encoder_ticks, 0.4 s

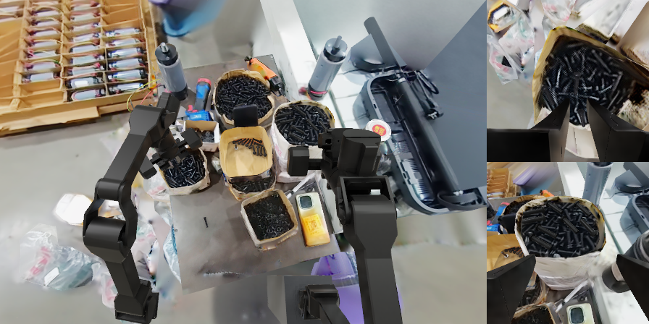R joints 0 68 73 -44 0 0, 347 -229 292, 77 0 -63, 0 -100 -1, 85. L joints -10 119 104 -76 0 -45, 390 162 103, -2 1 -100, 58 -82 -2, 17. Camera 76 -38 858, 39 -1 -92, -1 -100 0
2049,2826,2883,1542,2048,2051,85,1935,3406,3237,1178,2047,1535,17

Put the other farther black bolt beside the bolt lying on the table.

2049,2826,2883,1542,2048,2051,85,1936,3416,3217,1202,2049,1556,18
